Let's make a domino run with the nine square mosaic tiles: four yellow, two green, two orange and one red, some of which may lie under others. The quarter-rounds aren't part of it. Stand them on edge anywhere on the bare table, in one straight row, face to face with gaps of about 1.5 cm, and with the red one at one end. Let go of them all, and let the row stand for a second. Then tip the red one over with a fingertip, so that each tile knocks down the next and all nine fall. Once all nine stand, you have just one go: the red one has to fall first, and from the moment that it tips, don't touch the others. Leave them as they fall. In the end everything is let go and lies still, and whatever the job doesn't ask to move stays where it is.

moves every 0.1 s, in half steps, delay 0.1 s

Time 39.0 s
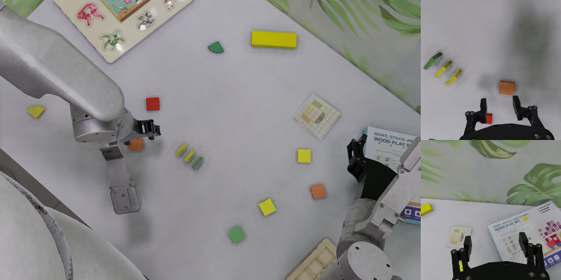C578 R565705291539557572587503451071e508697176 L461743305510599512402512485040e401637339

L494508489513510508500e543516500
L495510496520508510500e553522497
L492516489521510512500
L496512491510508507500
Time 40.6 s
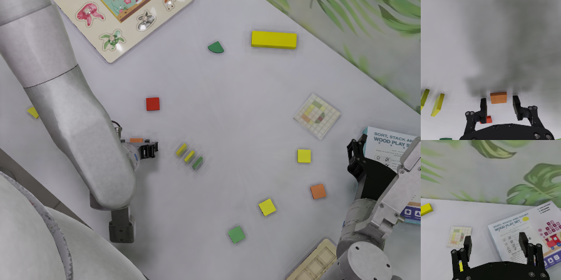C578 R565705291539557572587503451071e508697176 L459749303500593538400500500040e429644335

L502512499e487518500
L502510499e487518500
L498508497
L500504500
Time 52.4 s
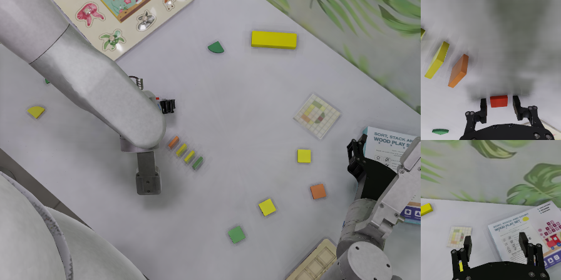C578 R565705291539557572587503451071e508697176 L467750324498593538400500493040e418643338

L500506497
L499506496
L498506497
L500506497
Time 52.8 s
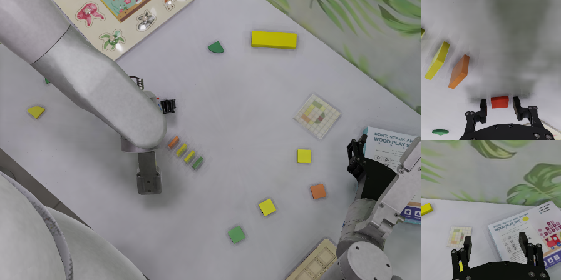C578 R565705291539557572587503451071e508697176 L467751325498593538400500493041e418643338

L500500500
hold
L500498500
hold
L500500497500500500494
L500500497500500500494
L500500497500500500488
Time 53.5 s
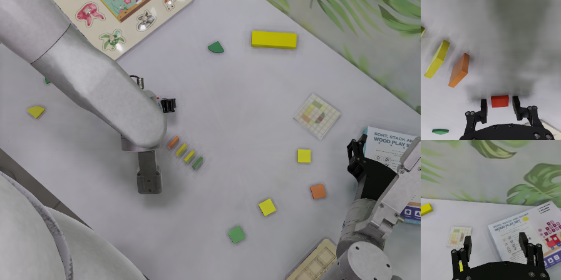C578 R565705291539557572587503451071e508697176 L467750325498593538400500493038e418643338

L499500498500500500488
L499500498500500500488
L499500498500500500488
L500500500500500500488
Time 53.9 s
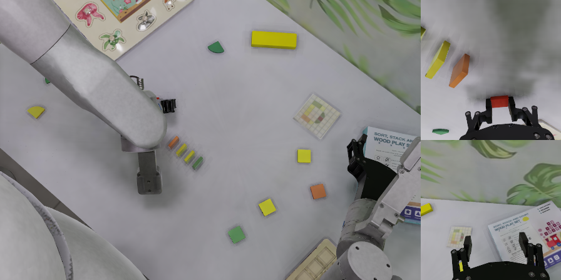C578 R565705291539557572587503451071e508697176 L467750325498593538400500493025e418643338

L500500500500500500494
L500500500500500500494
L500498500500500500494
L500494500500500500504
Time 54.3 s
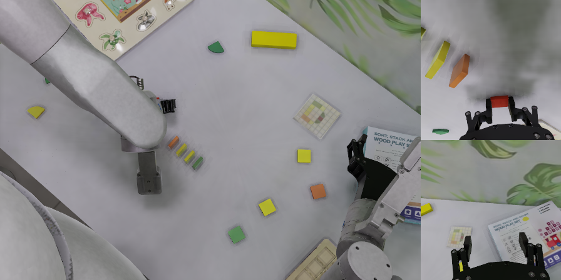C578 R565705291539557572587503451071e508697176 L467750325498593538400500493025e418643338

L502488499487494492500
L502482499474488485500
L501478502468484481500
L502480499467484483500
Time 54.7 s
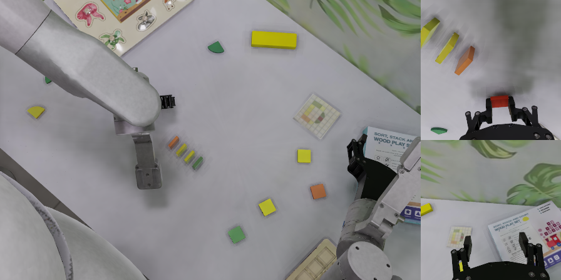C578 R565705291539557572587503451071e508697176 L467748324502597526401505488025e409641338

L500480497468484484500
L500480500470484483500
L499482498470484483500
L498484497470484483500
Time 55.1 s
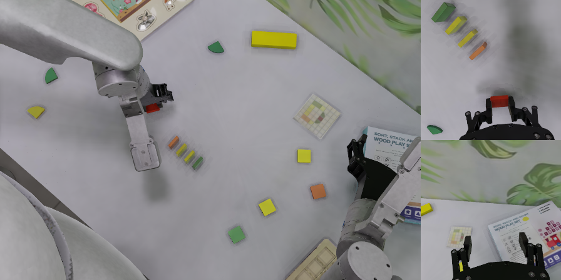C578 R565705291539557572587503451071e508697176 L467744322512599503404512476025e393640337

L498486494470484483500
L497490490468484484500
L498496487468484484500
L498500487470484483500
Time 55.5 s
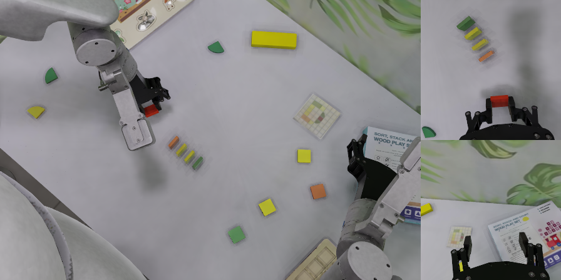C578 R565705291539557572587503451071e508697176 L467741319525595481409516462025e382640334

L498504487468484484500
L498508487468484484500
L500512490468484484500
L499512488468484484500
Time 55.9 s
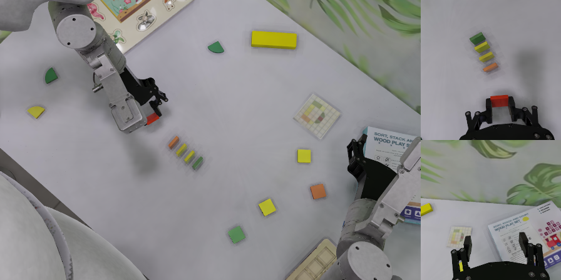C578 R565705291539557572587503451071e508697176 L468741315539584463416517449025e377642331

L503514490469484486500
L503516490469484486500
L504516489468484484500
L503516490469486486500
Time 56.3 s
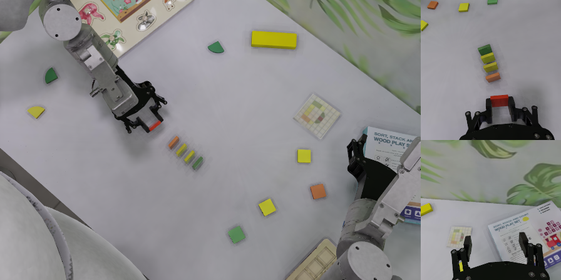C578 R565705291539557572587503451071e508697176 L469743311555565448425512435025e377646330

L501512494482490493500
L504512495485492494500
L508508494479490488500
L504512495480490490500
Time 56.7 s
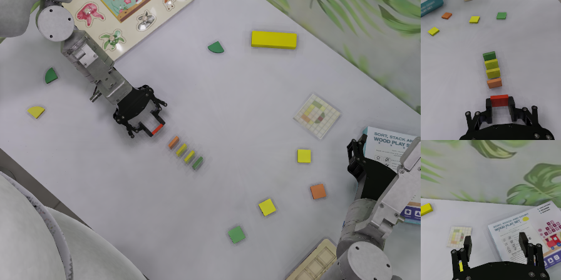C578 R565705291539557572587503451071e508697176 L470744310562555444430508429025e379651330

L504512495476490488500
L507508492469488486500
L502512496482492493500e508536487
L497510500e496516491
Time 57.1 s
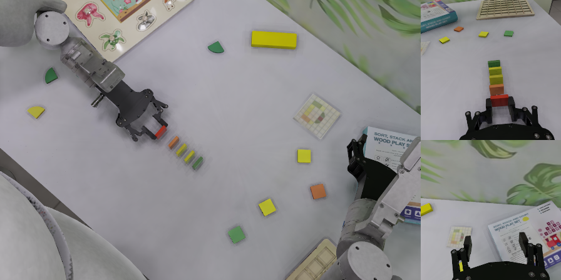C578 R565705291539557572587503451071e508697176 L471746309570539440435501424025e383657329

hold
hold
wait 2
L504504499
L509506496
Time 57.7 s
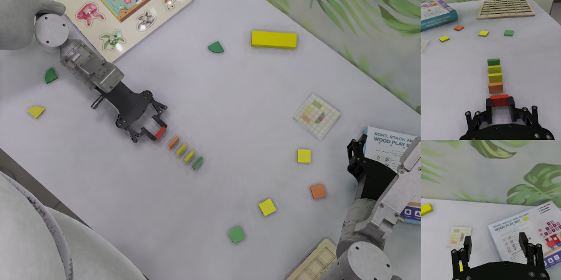C578 R565705291539557572587503451071e508697176 L471747309571538441436500423025e382659328

L510506493
L505508496
L503510498
L503508498
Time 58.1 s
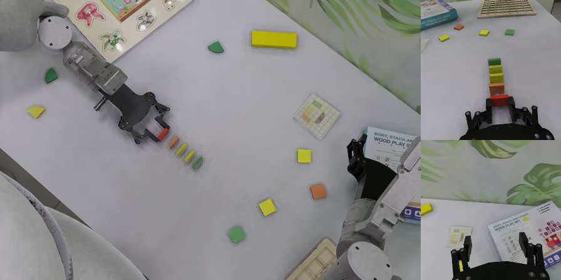C578 R565705291539557572587503451071e508697176 L473748308571538441436500423025e384660328

L502504499
L500504500
L499506498
L500500500
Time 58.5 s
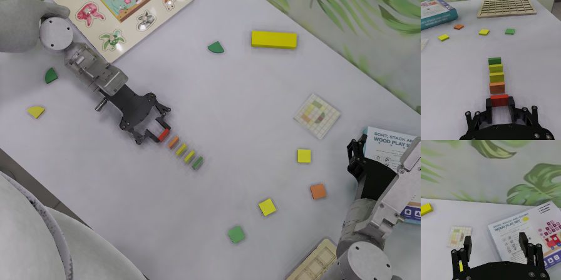C578 R565705291539557572587503451071e508697176 L473748308571538441436501423025e384661328

hold
hold
hold
L500500500500500500516
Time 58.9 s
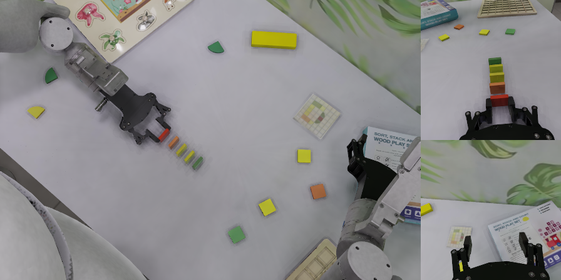C578 R565705291539557572587503451071e508697176 L473748308571538441436500423025e384661328

L498500501500500500516
L490496510506500505512
L483492520511500512500
L489488528512500513500
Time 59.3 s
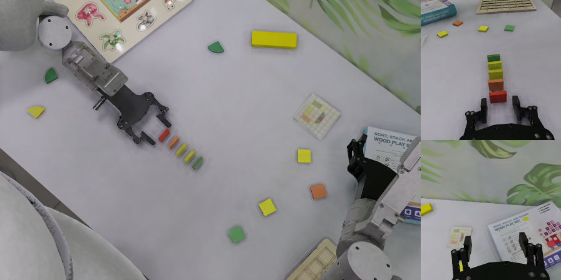C578 R565705291539557572587503451071e508697176 L471749309570542442436500423040e383659328

L496490525511500512500
L500492520508500507500
L504494515508500507500
L508498511507500510500
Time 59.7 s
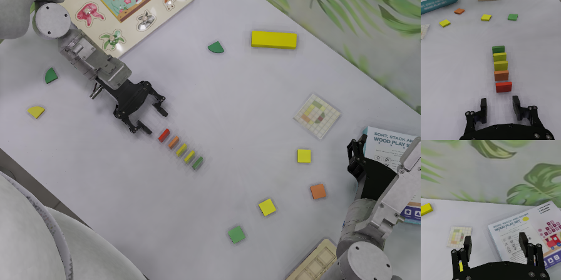C578 R565705291539557572587503451071e508697176 L470748314566552445436500423040e380654329

L514498512508500507500
L510498507505500504500
L511498502506500508500
L514500499510500513500
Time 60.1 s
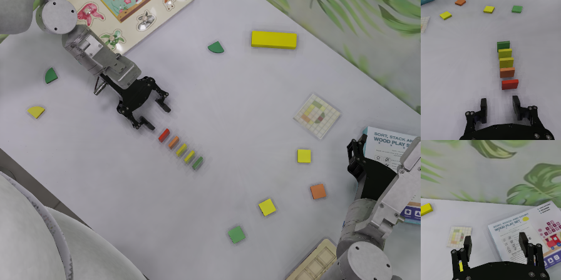C578 R565705291539557572587503451071e508697176 L471748316563558448436500423040e380652330

L514496499508502507500
L507496500
hold
hold
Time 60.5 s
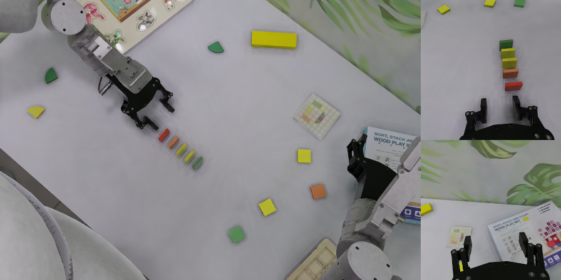C578 R565705291539557572587503451071e509697176 L473748316560563450436500423040e381651330

hold
R485508494487492500469
R471516485473484501469
R456518481469478499479
R455522474468478494495
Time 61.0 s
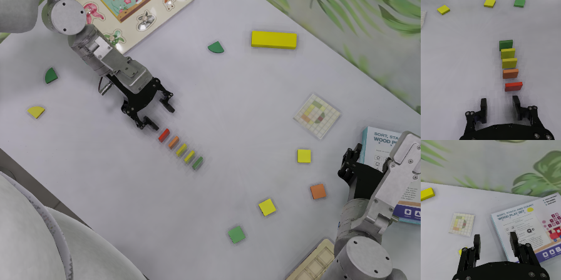C578 R560708289532566568590500457043e514695175 L473748316560563450436500423040e381651330

R476516478480488493500
R476514478480488493500
R451526475473482498500e578442491
R474514482482486496500
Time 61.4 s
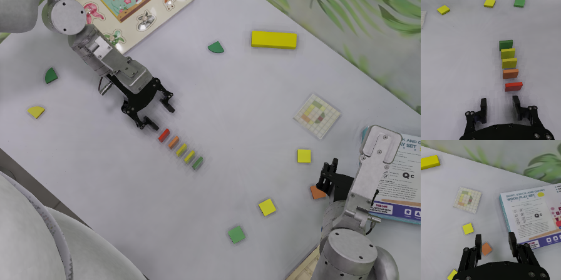C578 R551713284525577558595493469041e530686170 L473748316560563450436500424040e381651330

R477512482484488495500
R455526477473484498500
R468516484480486497500e555454516
R478510487484486495500e547462522
